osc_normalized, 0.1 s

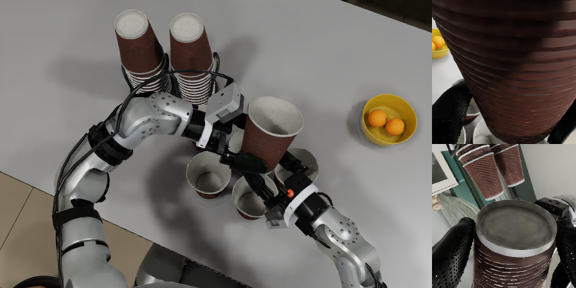R 305 3 245, 44 89 -12, -81 45 38, 65. L 318 6 270, 15 -95 -26, -87 -25 42, 78. Camera 67 -16 961, 31 13 -94, 38 -92 0

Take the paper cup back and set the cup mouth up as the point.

[0.000, 0.000, 0.000, 0.000, 0.000, 0.000, -0.59, 0.000, 0.000, 0.000, 0.000, 0.000, 0.000, -0.86]
